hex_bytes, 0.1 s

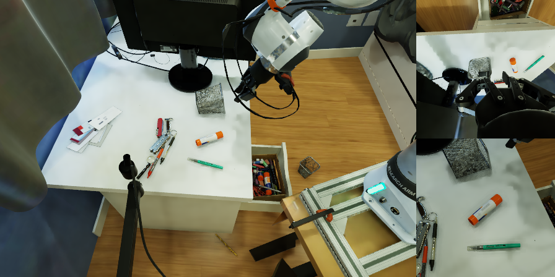R 108 670 650, -50 87 5, -11 -1 -99, 42. Camera 800, 0 83 57, 100 0 0

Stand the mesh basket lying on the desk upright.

8118008347F47F07F0844
